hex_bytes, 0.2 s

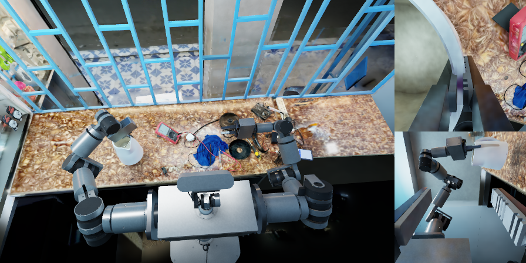R 114 995 534, -100 3 -6, 3 100 0, 49. L -406 1100 556, 15 98 13, 82 -19 54, 4. Camera 1332, -2 88 47, 100 2 0

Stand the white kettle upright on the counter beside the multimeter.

8008008008008008006118107CD9007FA80C800FFF
